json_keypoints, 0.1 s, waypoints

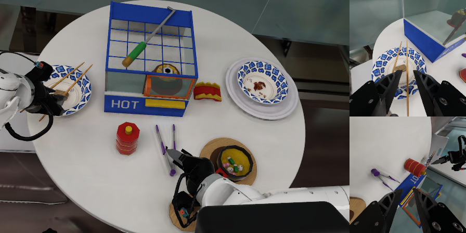R 353 -44 101, 75 45 -49, 13 63 77, 22. L 548 235 77, 58 -41 -70, -58 -82 -1, 25. Camera 5 141 856, 50 -23 -83, -13 -97 19
{"right": {"points": [263.4, -97.5, 159.8, 350.5, -57.0, 84.8, 355.7, -30.5, 117.0]}, "left": {"points": [477.9, 283.5, 161.1, 535.1, 216.3, 76.7, 560.9, 252.8, 77.0]}}

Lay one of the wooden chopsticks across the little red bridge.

{"right": {"points": [264.3, -97.5, 160.9, 351.2, -57.0, 85.6, 356.6, -30.5, 118.0]}, "left": {"points": [477.9, 284.2, 145.9, 534.7, 217.5, 60.9, 560.3, 253.7, 61.2]}}
